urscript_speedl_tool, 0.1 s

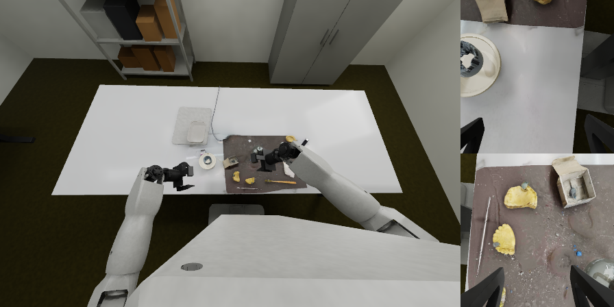R 149 745 213, -47 88 -3, -7 0 100, 59. L -202 762 148, 56 82 9, 16 0 -99, 88. Base. Head 0 69. Camera 894, 0 94 35, 100 0 0

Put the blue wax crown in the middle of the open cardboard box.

halt
